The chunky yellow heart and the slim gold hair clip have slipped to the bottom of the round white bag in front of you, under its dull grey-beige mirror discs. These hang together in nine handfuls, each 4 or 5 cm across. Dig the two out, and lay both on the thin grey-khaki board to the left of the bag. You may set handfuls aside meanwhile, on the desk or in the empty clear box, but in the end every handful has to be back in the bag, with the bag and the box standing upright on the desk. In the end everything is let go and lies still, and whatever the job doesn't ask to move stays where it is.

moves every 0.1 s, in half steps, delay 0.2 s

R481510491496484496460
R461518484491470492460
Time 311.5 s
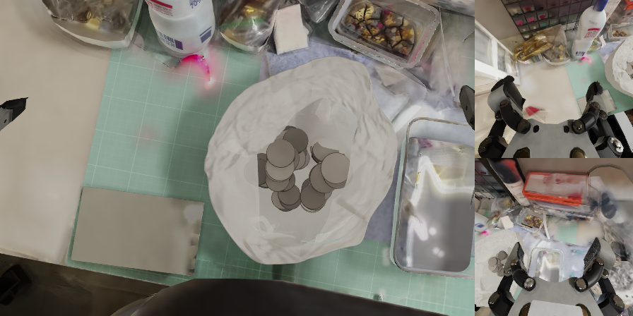C580 R576709304503557582600501496121e571704180 L426702305535556575591500458120e413692184

R455524478488466492460
R455524478488464492476
R458526478490464491488
R456526480490464491500
R455524481488464492500
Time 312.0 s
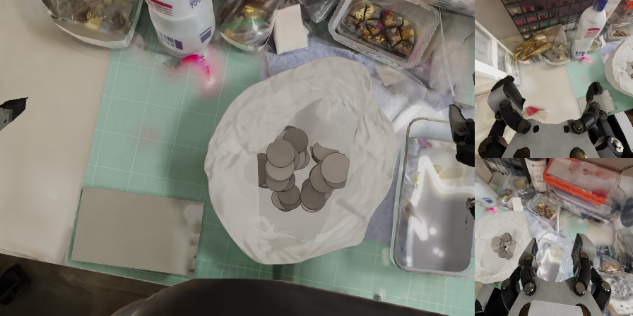C580 R565715300483564575596495526067e577702180 L426702305535556575591500458120e413692184

R458522481490464491500
R458522481490464491500
R456524480490464491500e544482523
R457524483490464491500e547480529
R458524481488464489500
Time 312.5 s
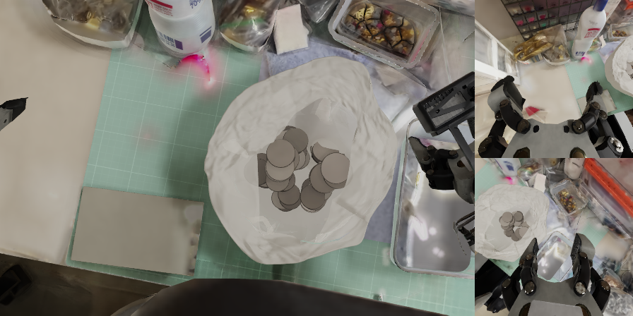C580 R553721294465573559582493557067e584699183 L426702305535556575591500458120e413692184

R458522481488464489500
R457520483490464491500
R457522483491464492500e539474546
R457522483491464492500e544470550
R467522483491466489500
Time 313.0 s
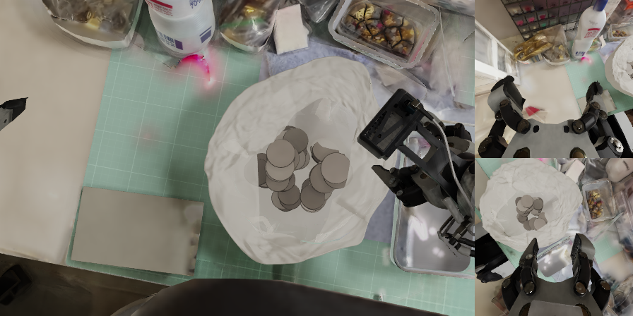C580 R540727288454581536556495583067e592695193 L426702305535556575591500458120e413692184

R468518488491472492500
R473514492494478495500e519478541
R484506497497488497500e531470531
R494506497497490495500
R490508496496488496500
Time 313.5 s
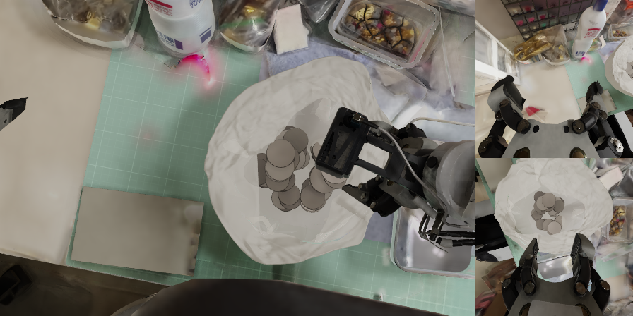C580 R533731285452585523539497592067e597691201 L426702305535556575591500458120e413692184

R486508495497488497500e516480525
R488506495497490497500e523474526
R494506495498490496500
R491506498498492496500
R489506498497492497500
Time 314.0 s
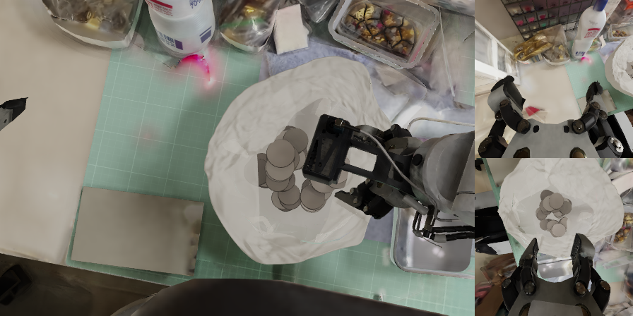C580 R530732283453587516530499595067e601686207 L426702305535556575591500458120e413692184

R493502499499494499500e511482518
Re516482512
R506500503
hold
hold
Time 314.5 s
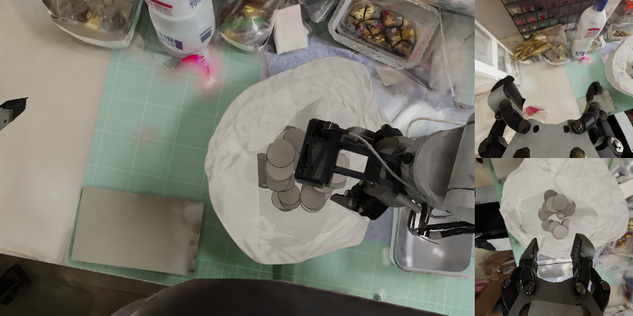C580 R529733282453588513526500597067e601685210 L426702305535556575591500458120e413692184

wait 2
R499506501496514496500
R499510504491526489500
R492512500491528486500
R490510502491528486500e494492527
R490510502491528486500e500484533
R499510504492528485500
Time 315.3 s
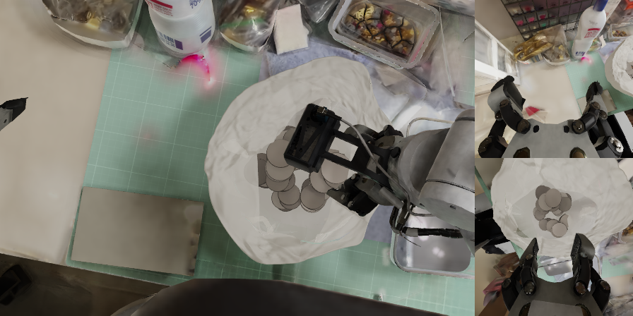C580 R529736283464592515547504588067e599686212 L426702305535556575591500458120e413692184

R497510503491530486500
R493510502491530486500
R492512503491528486500e488484540
R492514503491528486500e491476546
R502522507492528485500
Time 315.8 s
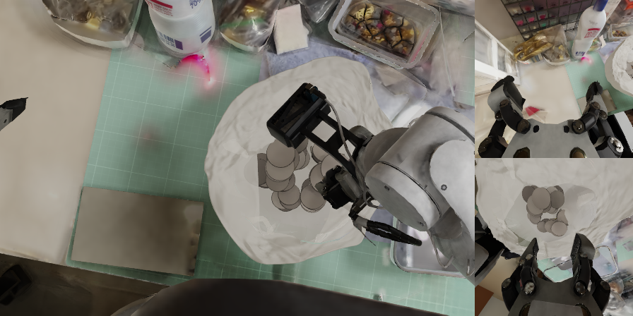C580 R528739284480597514570504571067e595685219 L426702305535556575591500458120e413692184

R499532504491530486500
R499536499494516492500
R497530500e504484517
R500526500e512478516
R509518502
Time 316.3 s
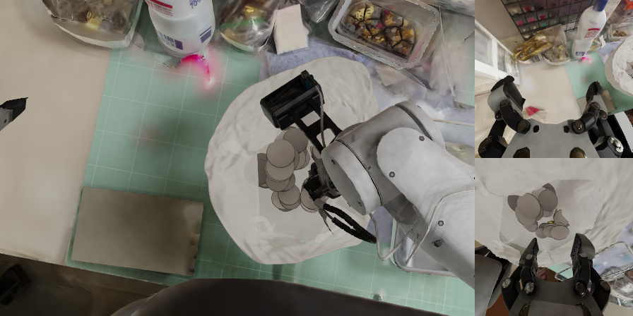C580 R527746284491599511582501557067e592683226 L426702305535556575591500458120e413692184

R506514503
R501514501
R500516500e509478516
R498514496e511474521
R509510502
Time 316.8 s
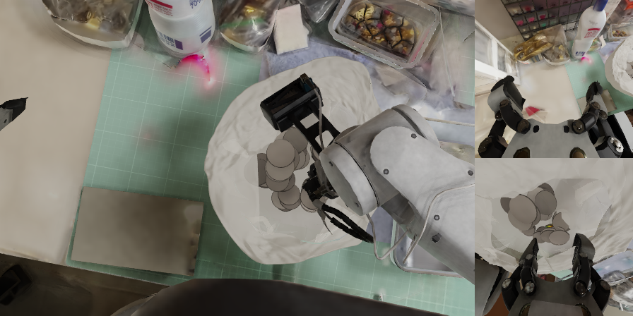C580 R527750284491599511582501557067e593680228 L426702305535556575591500458120e413692184

R506510503
R503508500
R500504500e502490507
Re502490507
hold
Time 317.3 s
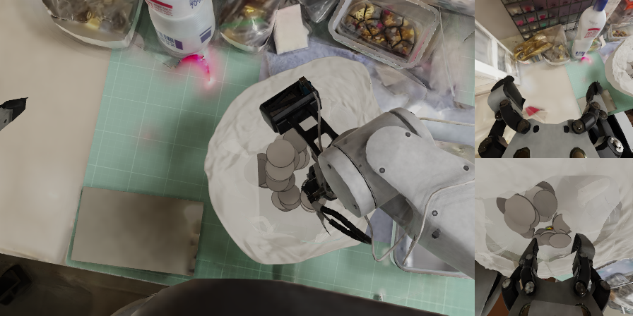C580 R528752285491599511582501557067e594678230 L426702305535556575591500458120e413692184

hold
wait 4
R501500499500500500494
R500500500500500500494
R499498499500500500489
R499498499500500500489e502490507
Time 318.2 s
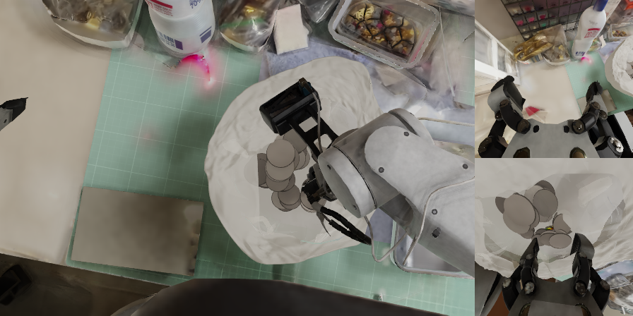C580 R528752285492599511582500557060e595676231 L426702305535556575591500458120e413692184

R499498499500500500489e502490507
R501498501500500500489
R500500500500500500489
R499500499500500500494
R499502499500500500494
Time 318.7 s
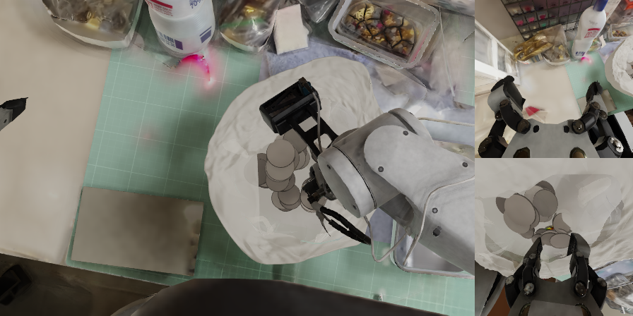C580 R528751285492599512582500557051e595676231 L426702305535556575591500458120e413692184

R499502499500500500494
R500500500500500500504
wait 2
R500480500
R500462500
R487440488493504499500
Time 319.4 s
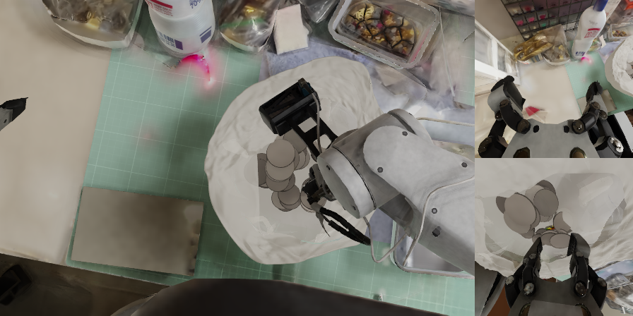C580 R528751284492599511582500557051e595674232 L426702305535556575591500458120e413692184

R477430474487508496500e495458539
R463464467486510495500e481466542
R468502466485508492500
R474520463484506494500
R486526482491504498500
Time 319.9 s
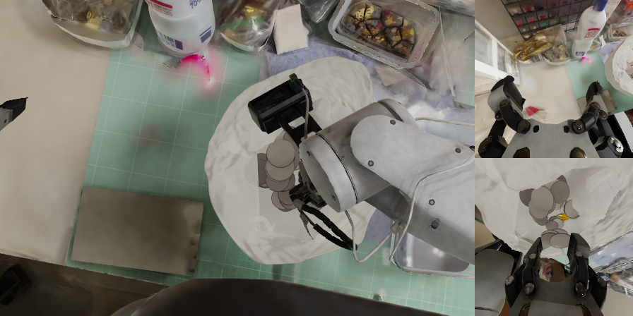C580 R523742277496600501586503551051e593669238 L426702305535556575591500458120e413692184

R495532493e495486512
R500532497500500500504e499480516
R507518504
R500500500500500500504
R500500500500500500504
